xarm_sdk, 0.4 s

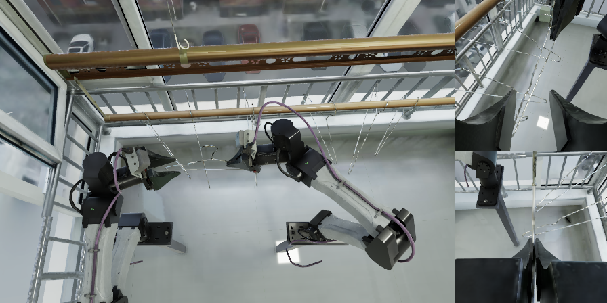R 172 -4 249, -1 96 -27, 100 1 -1, 2. L 155 159 276, 39 -92 -9, -92 -39 1, 41. Camera -119 -6 1031, 39 1 -92, 0 -100 -1
right.set_servo_cartesian([172.2, -4.2, 248.6, -177.6, -74.1, 88.4])
right.set_gripper_position(15)
left.set_servo_cartesian([154.9, 159.0, 276.3, 171.2, -84.7, -58.2])
left.set_gripper_position(397)

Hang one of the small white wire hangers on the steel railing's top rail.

right.set_servo_cartesian([167.3, -3.5, 247.0, -175.9, -74.0, 88.2])
right.set_gripper_position(0)
left.set_servo_cartesian([154.9, 159.1, 276.4, 175.5, -85.0, -62.2])
left.set_gripper_position(396)
